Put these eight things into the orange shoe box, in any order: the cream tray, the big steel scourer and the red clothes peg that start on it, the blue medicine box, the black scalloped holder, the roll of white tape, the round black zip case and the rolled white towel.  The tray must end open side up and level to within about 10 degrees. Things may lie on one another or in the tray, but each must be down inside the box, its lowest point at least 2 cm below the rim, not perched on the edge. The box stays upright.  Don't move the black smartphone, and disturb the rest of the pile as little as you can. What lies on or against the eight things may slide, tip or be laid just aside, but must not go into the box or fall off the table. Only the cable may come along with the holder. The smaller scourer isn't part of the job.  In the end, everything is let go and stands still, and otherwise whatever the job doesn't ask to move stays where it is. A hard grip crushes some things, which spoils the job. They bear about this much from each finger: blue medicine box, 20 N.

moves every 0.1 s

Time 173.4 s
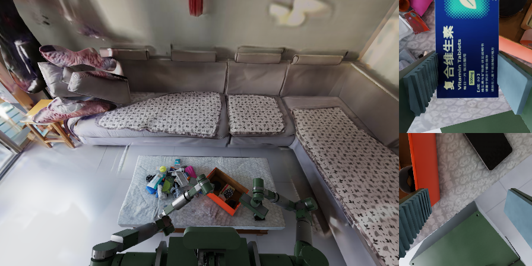C547 R584774346512598513576500435070e646746340 L513780383505597522594503465050e456760332

L554495532495519501500
L555494531496518501500
L555493532496517501500
L546507525497515500500e514440528
L536518521498512500500
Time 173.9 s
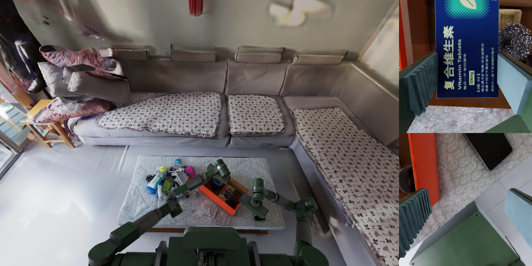C547 R584774346512598513576500435070e646746340 L541781398510599511578499437050e466733346

L519531512499506500500
L503540506
L500536500
L500528499
L500522499
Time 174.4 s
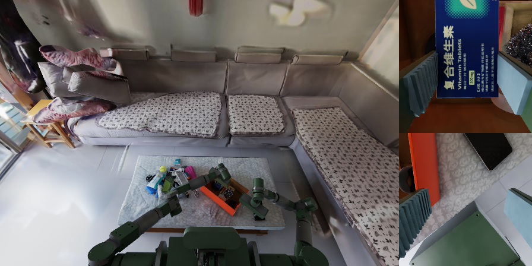C547 R584774346512598513576500435070e646746340 L544798400510599511576500435050e467730347

L500517499
L500508500500500500514
L500501500500500500513
hold
hold
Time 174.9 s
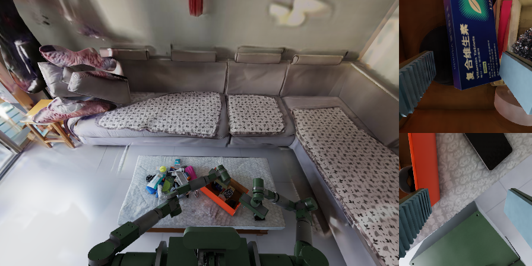C547 R584774346512598513576500435070e646746340 L544801400510599511576500435063e467731347

hold
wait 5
L500489500
L500477500500501501500
L499464500
L500455500
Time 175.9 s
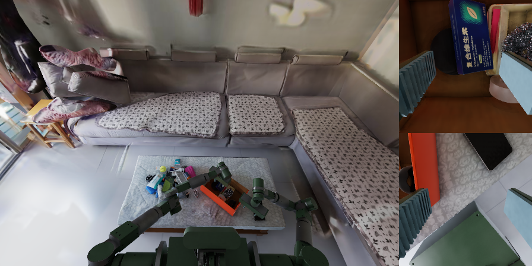C547 R584774346512598513576500435070e646746340 L543790400509599511575501434063e464730348

L480464493504495499500
L461474485509490498500
L448491479510488497500e450559492
L442503477511487497500e454565480
L444506475511487497505
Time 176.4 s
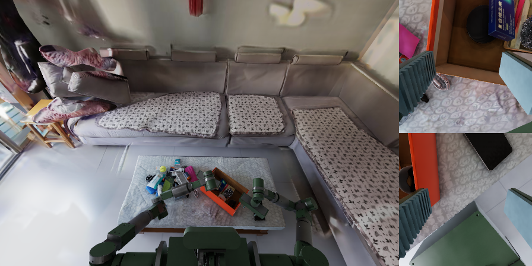C547 R584774346512598513576500435070e646746340 L521780391510595530587506452064e444750346

L441509475510487498505
L442507475511487498500e466550465
L441506477511486498500e472550457
L443508474510486497500
L443506474511487498500
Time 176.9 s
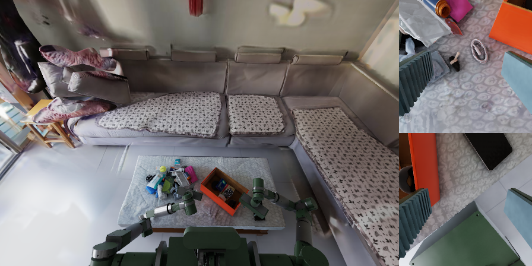C547 R584774346512598513576500435070e646746340 L490782378504586552597509477067e424772329

L443503476512486498505e469535453
L442504475511486497505e480542432
L442506474511486497500
L443506473511486497500
L444511476511486497505e469522421
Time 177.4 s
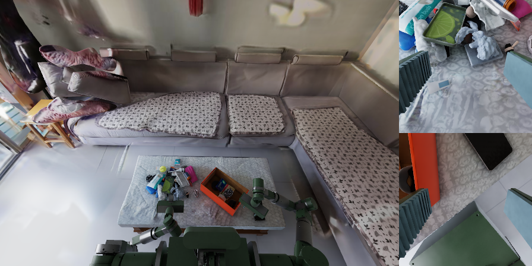C547 R584774346512598513576500435070e646746340 L458784366492572569600505505074e408789297

L445517478511485498505e461513419
L464530490509488499500
L484542503507492499500
L492536506504495500500e498501456
L496525505503497500500e514503459
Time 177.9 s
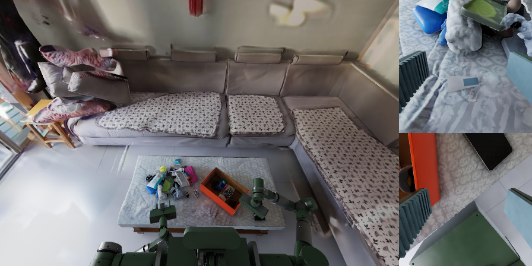C547 R584774346512598513576500435070e646746340 L445799365482561577597501522077e396792269

L498514502
L500505499
hold
hold
L498507508500499500500
L495514515500498500500
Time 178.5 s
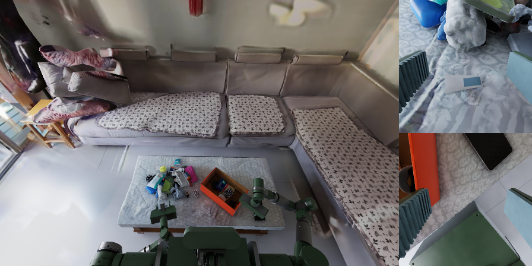C547 R584774346512598513576500435070e646746340 L444804367481561577597500524077e397792265

L494516519500498500500e509501497
L494517521500498499500e512502496
L494512517
L496507514
L496504513
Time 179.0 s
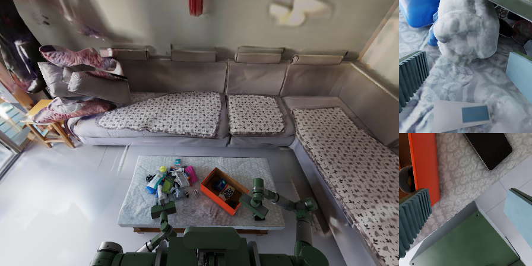C547 R584774346512598513576500435070e646746340 L441810377479561576596499527077e400792267

L496502513
L496502513e504501507
L496502513e505501507
L499501507500499500491
L500500502500500500491
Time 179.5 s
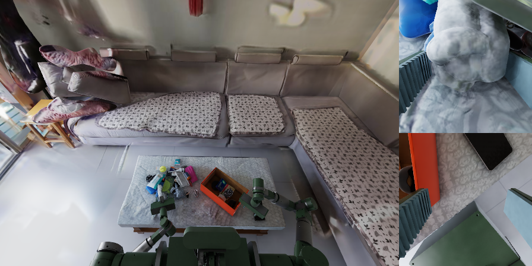C547 R584774346512598513576500435070e646746340 L440811382479561576596499527071e400792270

L500500500500500500483
L500500500500500500483
L500500500500500500483
L500500500500500500483
L500500500500500500483
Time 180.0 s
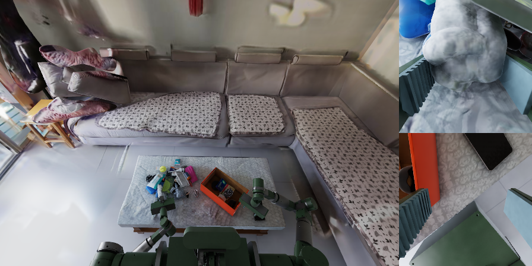C547 R584774346512598513576500435070e646746340 L440811382479561576596499527057e400792269

L500500500500500500491
L500500500500500500491
L502497493500500500491
L504494485
L505495481
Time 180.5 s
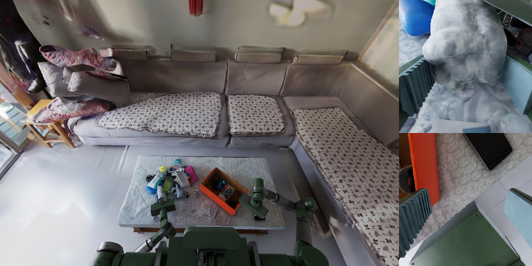C547 R584774346512598513576500435070e646746340 L441809379479561577596499527057e401792267

L505496479
L505496474
L505498469
L505493470e514499468
L506486473e520498468
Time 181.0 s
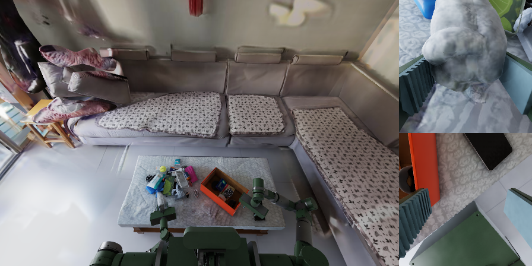C547 R584774346512598513576500435070e646746340 L443806364479561577596500527057e404792255

L506477481
L506468491
L506471495e533501494
L504478497e533499490
L503490498
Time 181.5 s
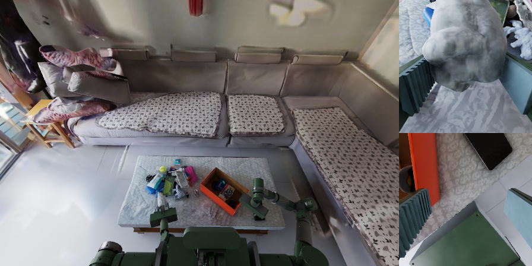C547 R584774346512598513576500435070e646746340 L446793359479561576596499527057e417792249

L501498500
hold
hold
L511497505498507502490
L523494510497513503490
L534490516497519503490e514503520
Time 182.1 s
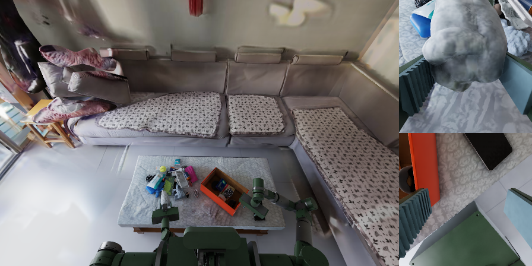C547 R584774346512598513576500435070e646746340 L453791362488563577599504513057e419793255

L541488520496524504490e519503527
L545487520495526504490
L545486521496526504490
L544486521496526504490e518498547
L544486521496526505490e523494548
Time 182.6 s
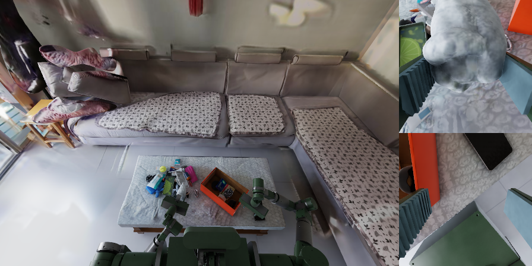C547 R584774346512598513576500435070e646746340 L477785372518570569592512463057e427793277

L545488521495525504490
L545490521495526504490
L543490521496526505490
L544491520496526505490
L544492520496526504490
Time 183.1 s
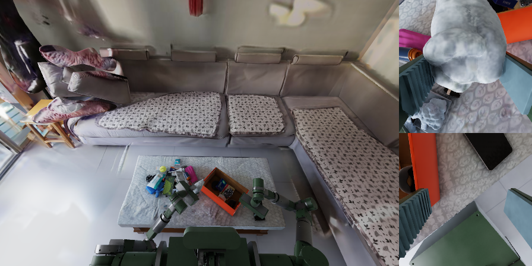C547 R584774346512598513576500435070e646746340 L501781382540579547561514422057e434784306

L543494520495526505490
L544494520495526505490e505466558
L544495519495526504490e504462556
L543494521496526505490
L542495522496525505490
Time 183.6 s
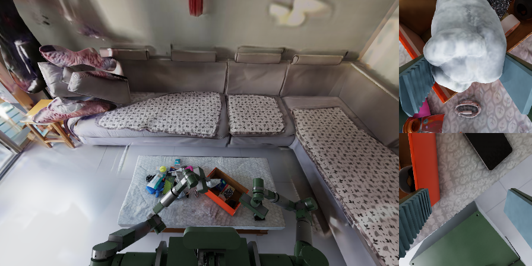C547 R584774346512598513576500435070e646746340 L525780392548586516515510402057e441764334

L543496519495525505490
L542496520495525505490e524433545
L540499519495526505490e529423540
L538501518495526505490
L526514514498515503490
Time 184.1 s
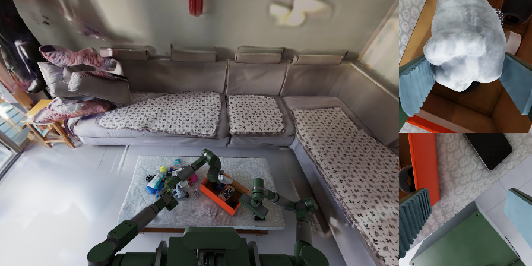C547 R584774346512598513576500435070e646746340 L546782402541590487468501405057e458729352

L515529508500505501490
L507531502
L502527498
L501520499
L500516500e502491502
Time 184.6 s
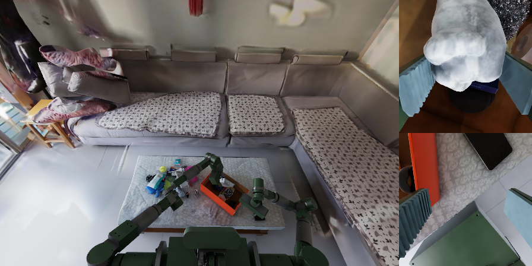C547 R584774346512598513576500435070e646746340 L549796402540591485465500406057e465723351

L500509500499500500514
L499502501500499500513
L500499500500500500505
Le503499498
hold
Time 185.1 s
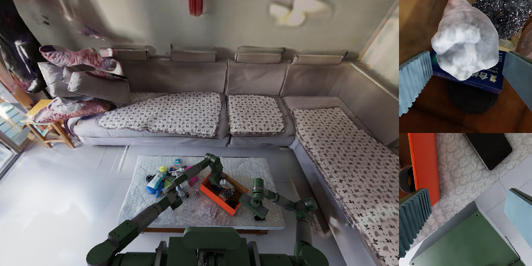C547 R584774346512598513576500435070e646746340 L548797403540591485465500406070e465721351

hold
hold
hold
hold
hold
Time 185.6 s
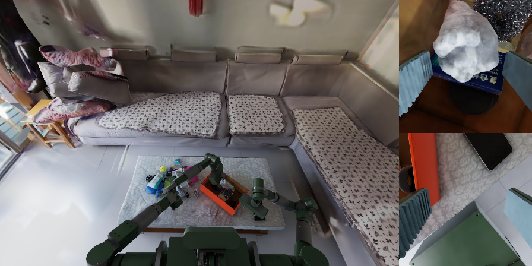C547 R584774346512598513576500435070e646746340 L549796403540591485465500406070e465721352

L501489499
L501478499501499500500
L499472500
L499469501
L500473501e497487506
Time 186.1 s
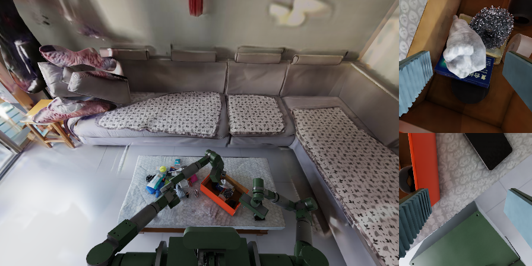C547 R584774346512598513576500435070e646746340 L549784402540591486465501406070e461721353

L500478501
L500488500
L499498501
hold
hold
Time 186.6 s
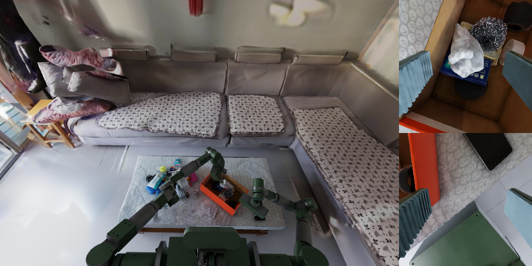C547 R584774346512598513576500435070e646746340 L549779403540591486465501406070e460719355

hold
hold
hold
hold
hold
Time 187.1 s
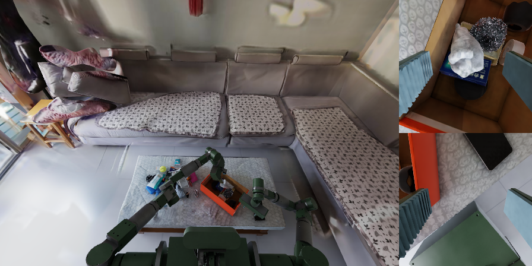C547 R584774346512598513576500435070e646746340 L549779403540591486465501406070e460719355

hold
hold
hold
hold
hold
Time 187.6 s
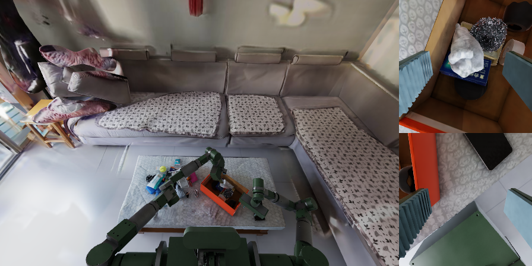C547 R584774346512598513576500435070e646746340 L549779403540591486465501406070e460719355

done
